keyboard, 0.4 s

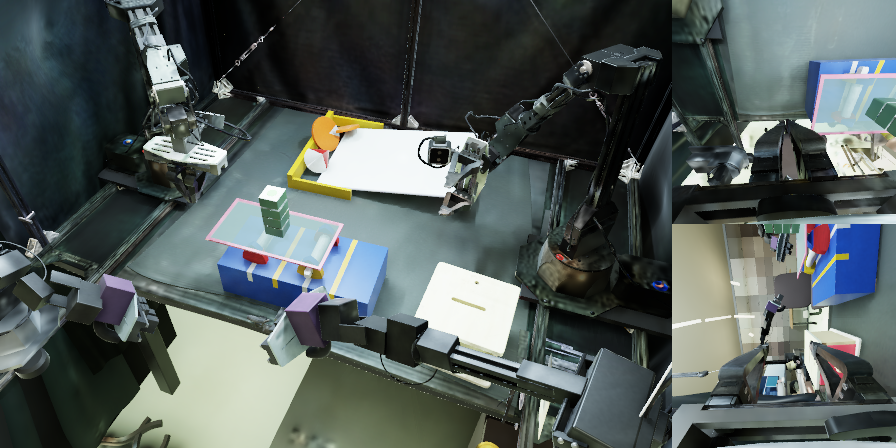R 205 615 725, -66 1 -75, 1 100 0, 62. L -278 624 739, -1 100 -1, 95 0 -32, 0. Camera 800, 0 68 73, 100 0 0

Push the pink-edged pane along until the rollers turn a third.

-
